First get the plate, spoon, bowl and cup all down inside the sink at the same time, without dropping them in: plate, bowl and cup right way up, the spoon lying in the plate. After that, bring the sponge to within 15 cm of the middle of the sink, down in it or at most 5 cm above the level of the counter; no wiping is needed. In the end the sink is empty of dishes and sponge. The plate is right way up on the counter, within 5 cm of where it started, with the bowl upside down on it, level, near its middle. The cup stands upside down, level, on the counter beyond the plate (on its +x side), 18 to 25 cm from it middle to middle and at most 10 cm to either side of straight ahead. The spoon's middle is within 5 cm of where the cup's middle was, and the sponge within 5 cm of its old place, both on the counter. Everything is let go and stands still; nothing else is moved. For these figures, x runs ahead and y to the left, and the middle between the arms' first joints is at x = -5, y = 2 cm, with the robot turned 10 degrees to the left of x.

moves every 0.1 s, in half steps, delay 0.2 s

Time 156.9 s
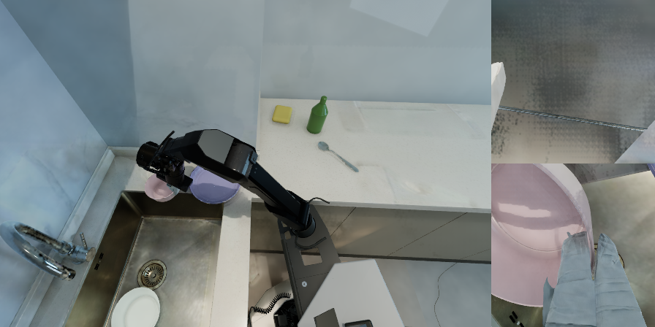C554 R436680351476596510589526463003 L521657156407535488488503599101

R500512503
R500506503
R499504501
R499504501
hold
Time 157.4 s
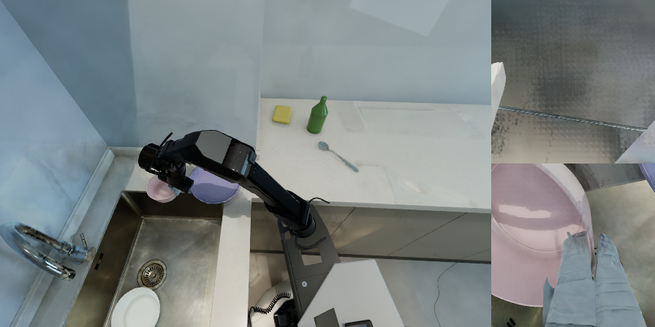C554 R436682352476596510589526462003 L521657156407535488488503599101

hold
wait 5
R501502501500500500534
R501502501500500500534
R501500501500500500524
R499498501500500500506
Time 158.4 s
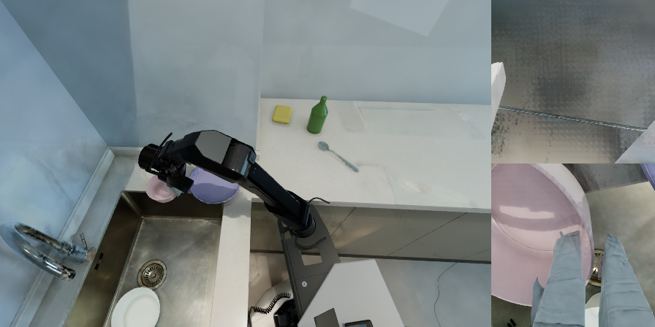C554 R436683352476596510589526462021 L521657156407535488488503599101

hold
hold
hold
hold
hold
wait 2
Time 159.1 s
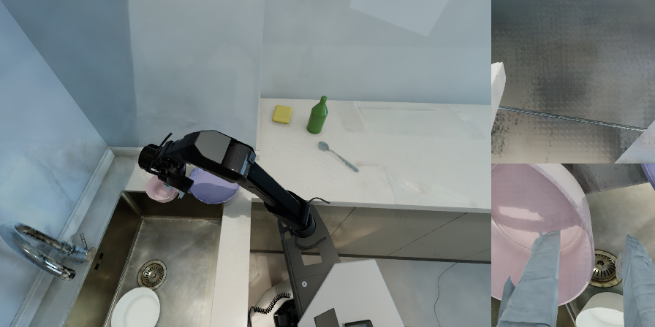C554 R436683352476596510589526462036 L521657156407535488488503599101

R506478497
R511458495
R506448492508504509500
R500446489515510516500
R496468482519514520500
R489486477522516523500
R491500476521516524500
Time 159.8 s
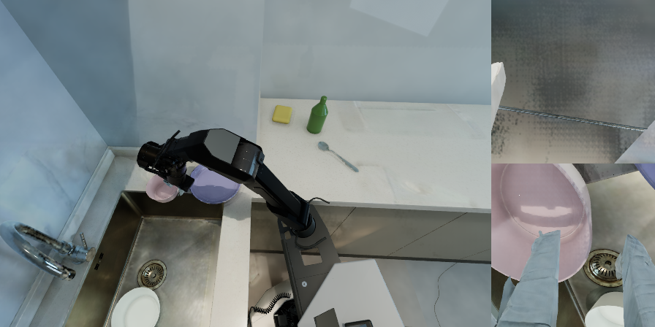C554 R438675351473594519585533458036 L521657156407535488488503599101

R492506474521514524500
R493510476522514526500
R492510474522516526500
R495514474521516524500
R495516474519514523500
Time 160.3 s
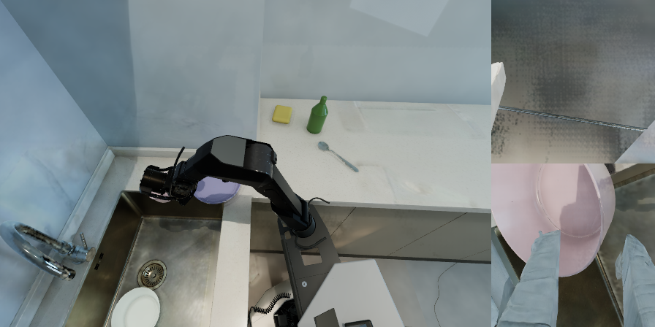C554 R435676348459580544567559455036 L521657156407535488488503599101

R496520476521514522540
R498524477521516522540
R499526476519516523526
R500528477521514522507
R502524484513506510500
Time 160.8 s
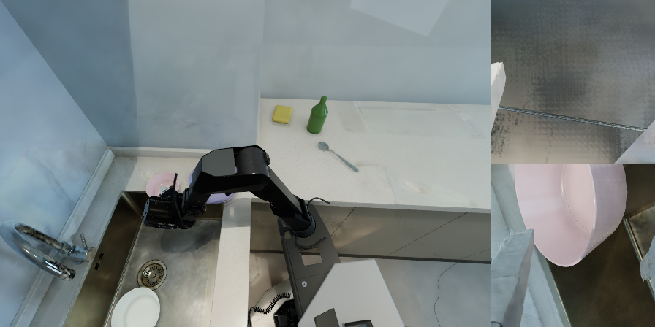C554 R433677345452560563546579459069 L521657156407535488488503599101

R502524484510506507500
R500514489512512516500
R499518484513508513500
R503522486513508510500
R503518489513510513500
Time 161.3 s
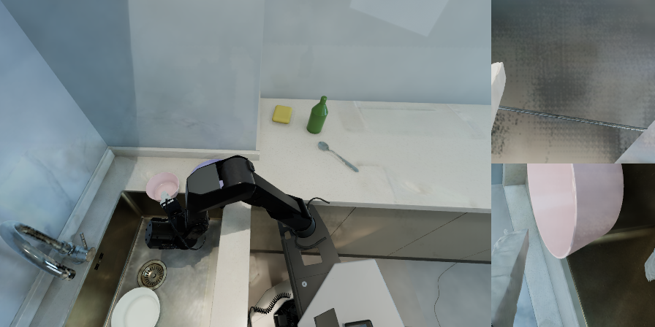C554 R432679341451541577526591467075 L521657156407535488488503599101

R502518487511508512500
R502518490508506509500
R503514494
R503510497
R503504500
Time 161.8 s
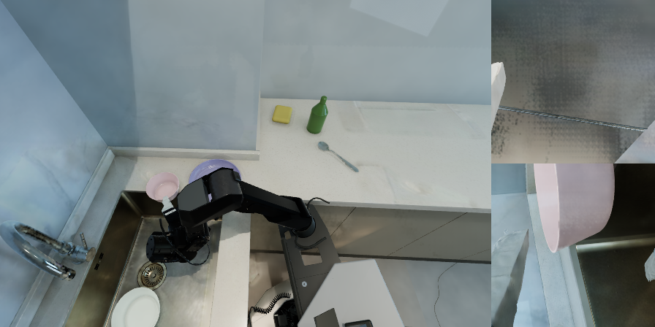C554 R432682339453529583514596474075 L521657156407535488488503599101

hold
hold
hold
R496502513501504499500
R487502527501506499500
R478502541501510501500
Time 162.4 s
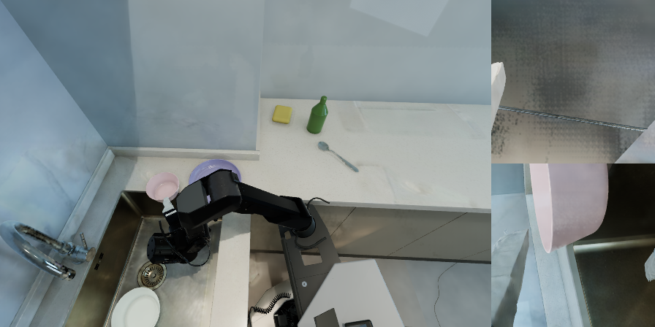C554 R432683339453529583514596475075 L521657156407535488488503599101

R478504549503510503500
R478506549503510500500
R481506549503512500500
R482502539503510500500
R487502532503508500500
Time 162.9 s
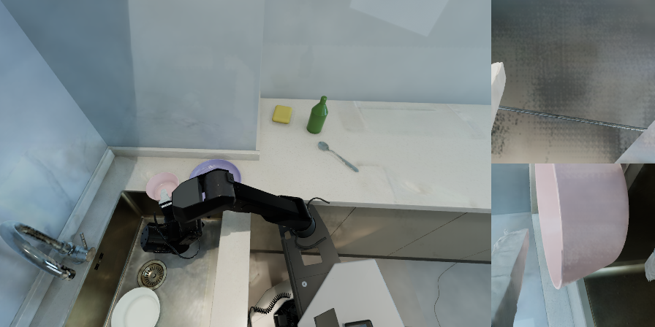C554 R428683349460527587511596476075 L521657156407535488488503599101

R493504518
R497504508
R500486503
R499466504
R494456508
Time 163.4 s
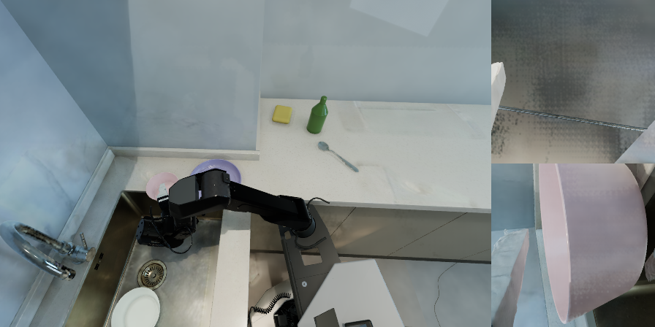C554 R426683354464525590510597477075 L521657156407535488488503599101

R491452511
R494468508499500504460
R497482506499500504460
R497492503499500501460
R500496503500500500460
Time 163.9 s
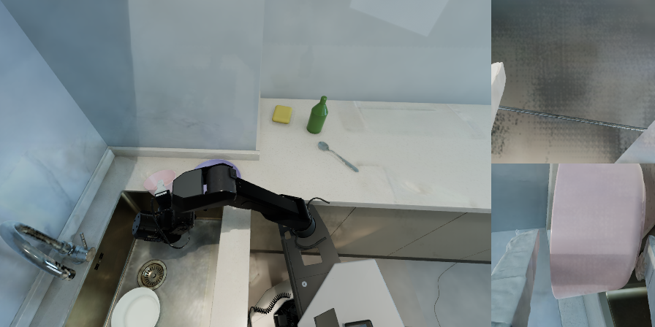C554 R425677355463526590510597477058 L521657156407535488488503599101

R500494503500500500460
R500496503500500500460
R496482510
R493468518
R491452525
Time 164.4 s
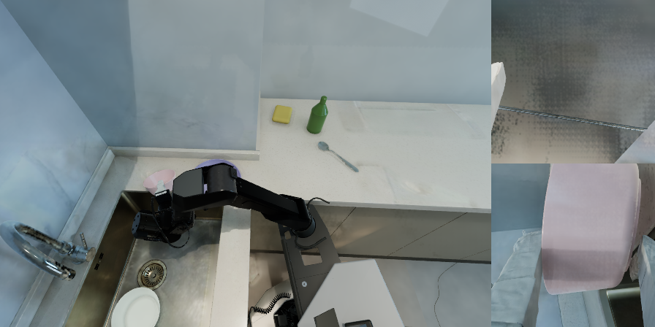C554 R425677355463526589511597476054 L521657156407535488488503599101

R488442528
R490448524
R491456520
R496474510
R497486506
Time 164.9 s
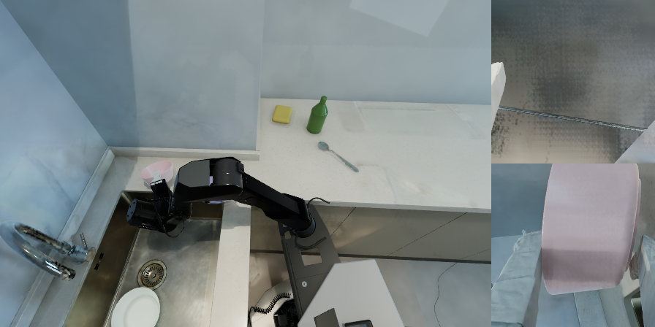C554 R423668360464526589511597476054 L521657156407535488488503599101

R499492501
R499494501
R499494501
R499494501
R499494501
R499494501
R499496501
hold
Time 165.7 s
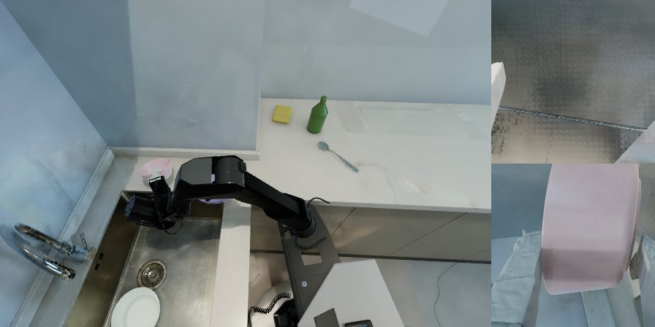C554 R423666361463526589511597476054 L521657156407535488488503599101

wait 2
R501500501510494476490
R501500501521486452490
R500500500530480430490
R500500500535476413490
R500500500537474409490
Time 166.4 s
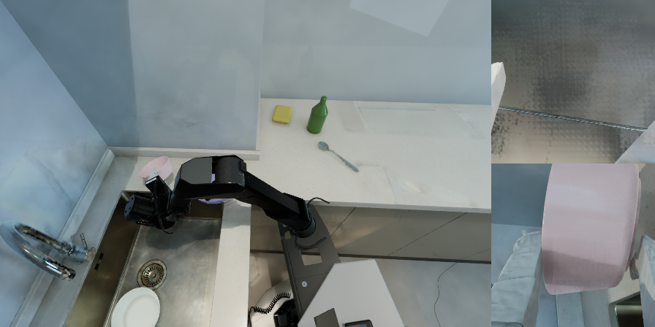C554 R423666361463526589537592488054 L521657156407535488488503599101

R500500500537474409490
R501502499538474407490
R499502499538474407490
R499502499538474410490
R499504499538474410490
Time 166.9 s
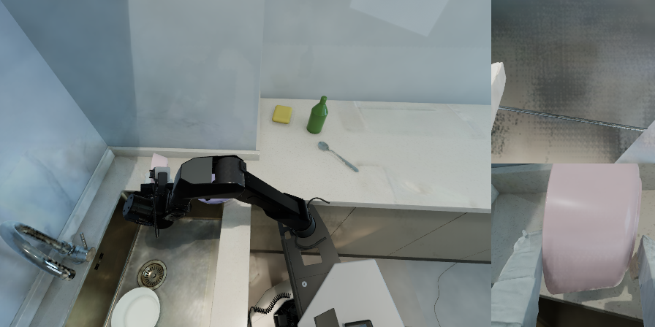C554 R423665361463526589592528529054 L521657156407535488488503599101

R501504499537474409490
R501506499538474407490
R500506497531478423490
R500506497522482440490
R517508497512488461490
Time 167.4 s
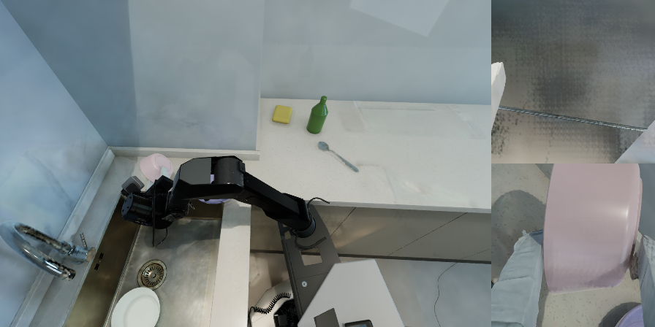C554 R423665362464525590568441544054 L521657156407535488488503599101

R537508498502494479490
R559506498499494476490
R571498501499492473490
R554494501499496482490
R555494500499496482490
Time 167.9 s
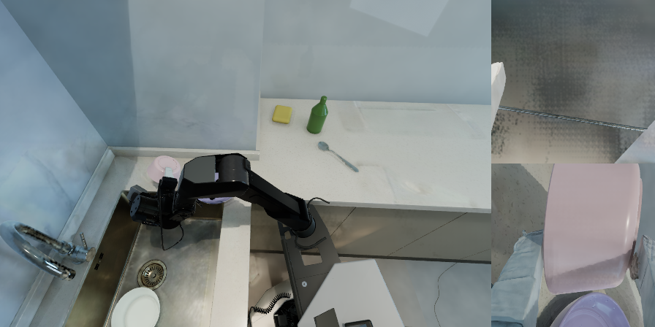C554 R430667362464531588541420544054 L521657156407535488488503599101

R565498501499494476490
R566500503499494476490
R566498503500494477490
R572498503500492475490
R566498503499494479490
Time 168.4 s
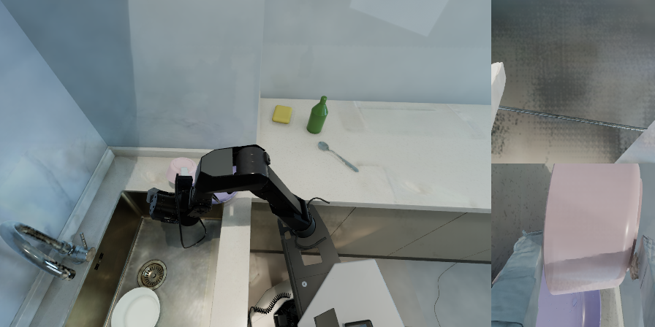C554 R445668362467539586521414546054 L521657156407535488488503599101

R566500503499494479490
R568502501499494476490
R566504503500494477490
R552506502500494483490
R542510501499496487490
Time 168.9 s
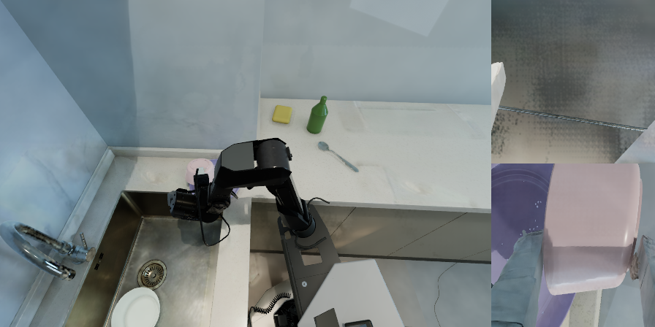C554 R461669362471546584498412547054 L521657156407535488488503599101

R534512501499498490490
R527510502500498492490
R521508502500498492490
R513510502
R508514500
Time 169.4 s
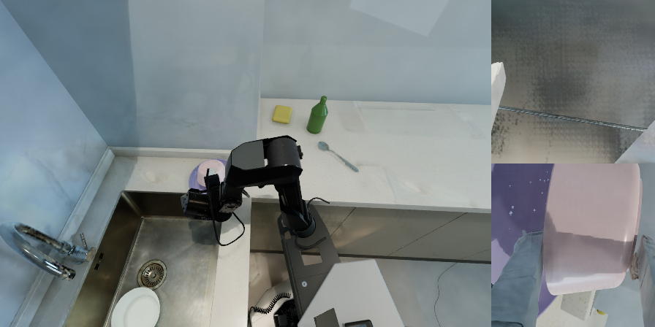C554 R470672363474549583487413548054 L521657156407535488488503599101

R508518500
R508520500
R507520499500500494490
R504514499
R503508500
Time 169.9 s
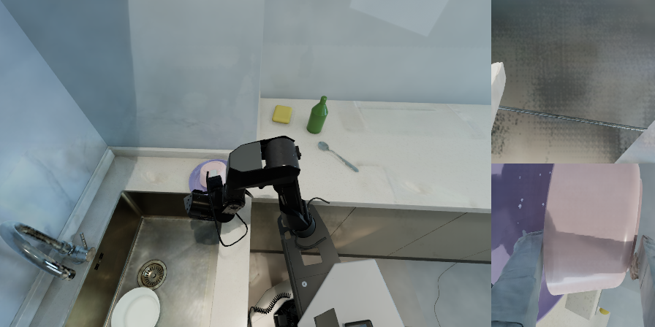C554 R471674363474550583486413548054 L521657156407535488488503599101

R503504500
hold
R501504499
hold
R501504499
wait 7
R500500500500500500514
R500500500500500500508
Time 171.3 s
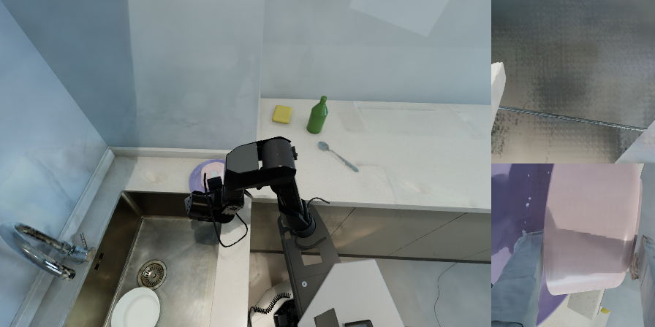C554 R472676363475550583485413548054 L521657156407535488488503599101

R500500500500500500506
hold
hold
hold
R500502503494500500505
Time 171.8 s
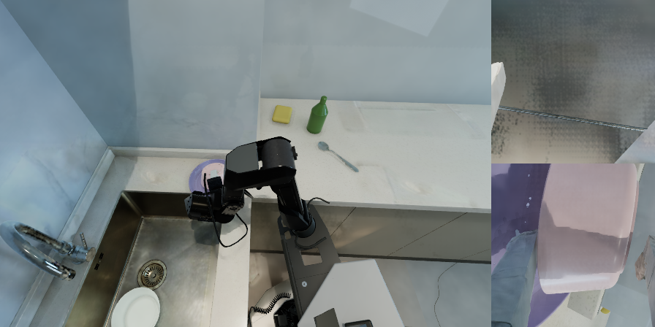C554 R472676363475550583485413548062 L521657156407535488488503599101

R499506504489500497505
R498504510480500494513
R496502513475500494511
R497496508473502495514
R500496503472502494509
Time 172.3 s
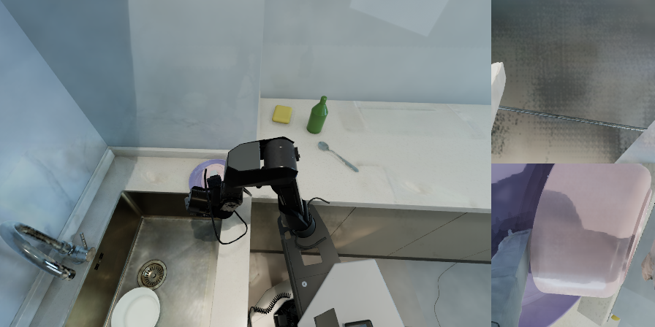C554 R472679363476561576480420557073 L521657156407535488488503599101

R503494492470502492509
R505492485470502492505
R506466475479502495500
R509440469490502498500
R503428466
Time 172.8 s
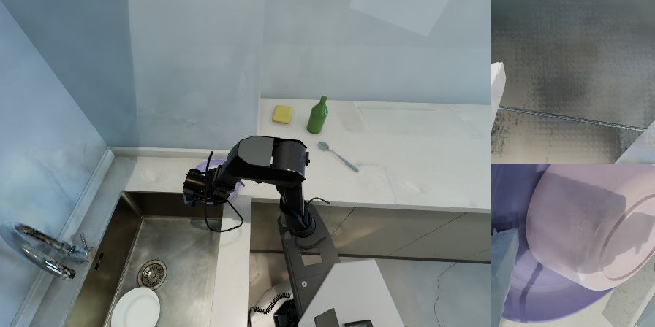C554 R473679360483580557475440576088 L521657156407535488488503599101

R499426470
R499440479
R499454484
R500474492
R497488497
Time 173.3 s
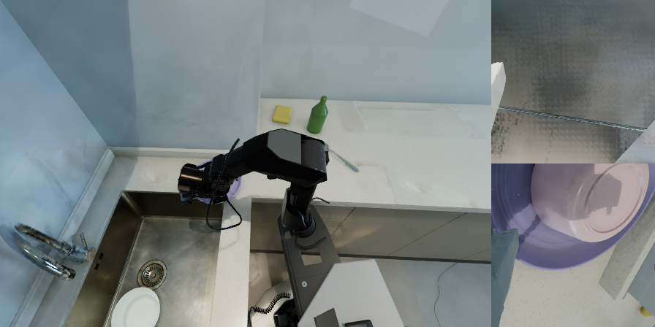C554 R475666354484582555475443579088 L521657156407535488488503599101

R499494501
R499496501
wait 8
R495506489497506503460
R489512480493510504460
R479524464487516507461
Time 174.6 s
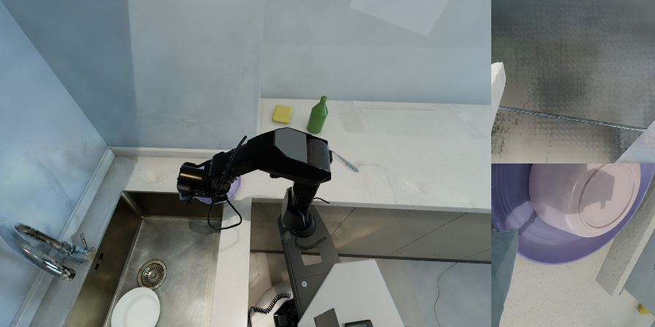C554 R475663353483582555477443579082 L521657156407535488488503599101

R475532454483522508481
R471540444481524507492
R470542440479526507500
R467544437480528505500
R467542437481528507500
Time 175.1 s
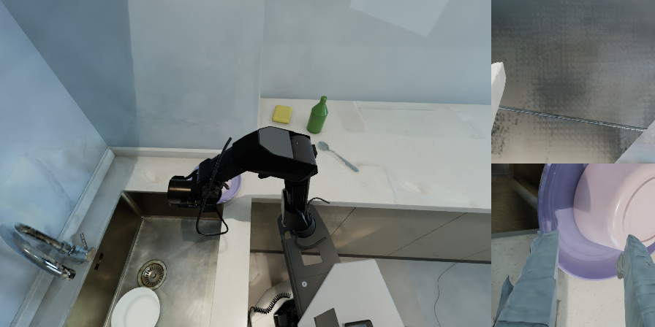C554 R470668343485587547500452588037 L521657156407535488488503599101

R467544434481526507500
R470544434480528505500
R482530459487516501500
R482530459490514501500
R477532447484526507500
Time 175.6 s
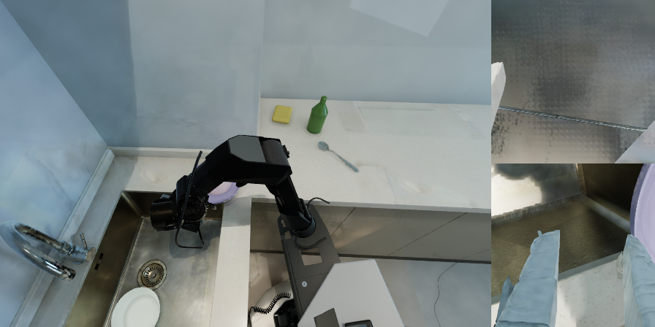C554 R462676329487592536527468591036 L521657156407535488488503599101

R481526457489516503500
R482528459490516501500
R475532446484526507500
R481528457490516504500
R482530456490516504500
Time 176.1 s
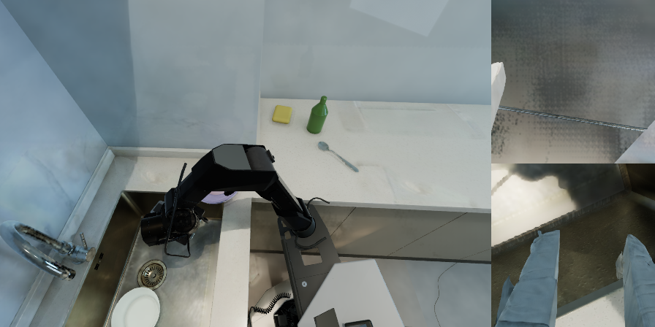C554 R457681319488595529546480586036 L521657156407535488488503599101

R477532444484526507500
R481526457489516503500
R481528457490516504500
R474532444486526508500
R482526456490516504500
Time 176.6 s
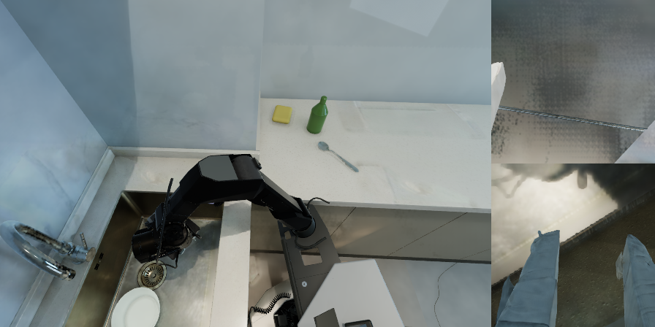C554 R452687308487597522562491578036 L521657156407535488488503599101

R482530456489516503500
R475534446486526505500
R481526457490518504500
R484530454489518503500
R477534444486526505500
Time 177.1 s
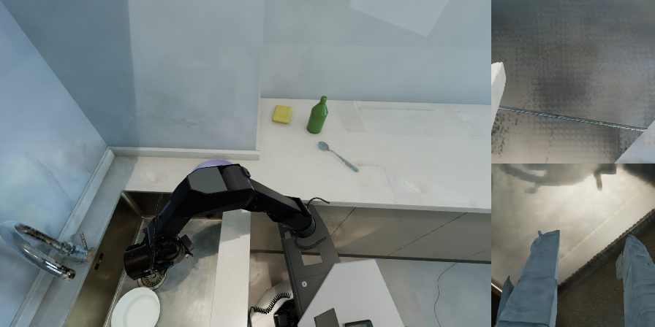C554 R446692297484598514577503564036 L521657156407535488488503599101

R480528456490516504500
R482534456489516503500
R475538446486526505500
R481532454490518504500
R484538454490516504500
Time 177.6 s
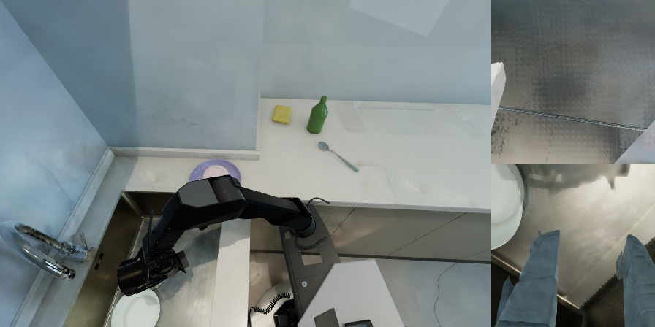C554 R441697287481598507588514546036 L521657156407535488488503599101

R477542450486524505500
R481536454489518503500
R482544459490516501500
R478548454490520504500
R481548457490518504500
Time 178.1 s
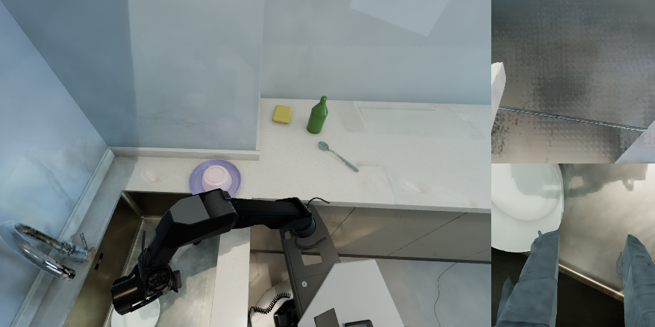C554 R435704276476597502593522528036 L521657156407535488488503599101

R488550467493512501500
R489548480497508500500
R490542484497506500500
R493536487
R496530490497504500500
